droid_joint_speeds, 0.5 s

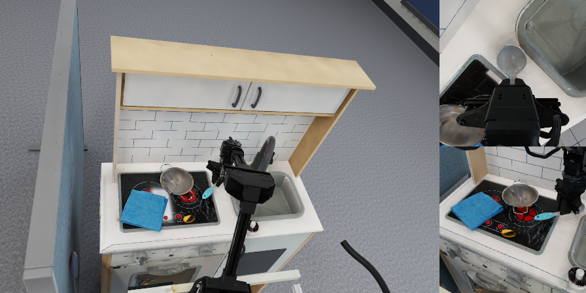R joints -11 26 3 2 58 29, 368 -69 101, 0 0 -100, -66 -75 0, 9. Camera -218 235 912, 64 -29 -71, -16 -96 25

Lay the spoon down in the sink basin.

[-0.03, -0.06, 0.09, 0.00, -0.01, 0.01, 1.00]
